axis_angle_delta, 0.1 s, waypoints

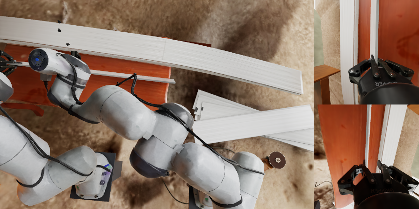R 480 397 177, 40 9 -91, 92 -3 40, 48. L 495 756 138, 48 -28 -83, -86 4 -51, 9. Camera 90 -23 948, 28 2 -96, 8 -100 0

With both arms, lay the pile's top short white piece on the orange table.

right position: 0.2 -3.5 2.0; rotation: -0.80 0.48 -0.36 1.5
left position: -3.6 -0.8 -1.5; rotation: -0.04 -1.00 0.03 12.5; gripper: 0.0
